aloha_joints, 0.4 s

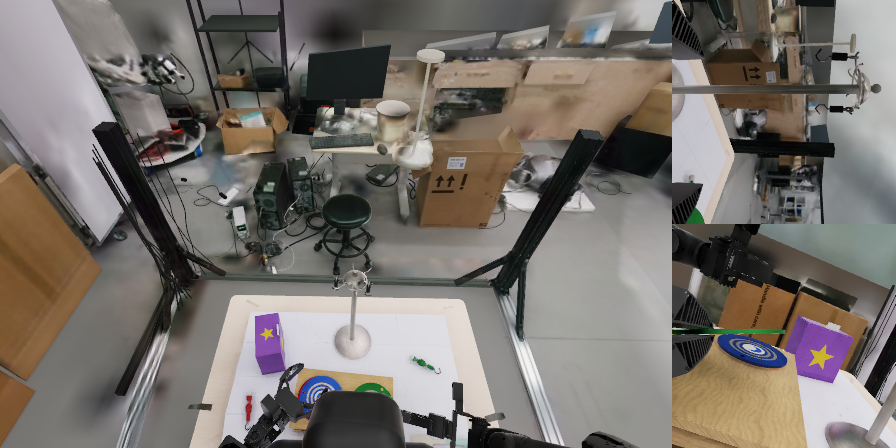R joints -47 -83 105 -120 -102 -4 42, 251 -137 144, 27 95 -14, 34 -23 -91, 4. L joints 38 33 -8 -132 16 -7 -13, 336 88 216, 76 -64 0, -64 -76 0, 94. Camera -75 20 1256, 71 2 -71, 2 -100 -1
[0.666, 0.569, -0.148, -2.304, 0.281, -0.124, -0.219, 1.00, -0.828, -1.452, 1.837, -2.094, -1.784, -0.075, 0.726, 0.04]

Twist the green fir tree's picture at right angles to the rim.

[0.666, 0.569, -0.148, -2.304, 0.281, -0.124, -0.219, 1.00, -0.884, -1.494, 1.787, -2.265, -1.485, -0.184, 0.423, 0.00]
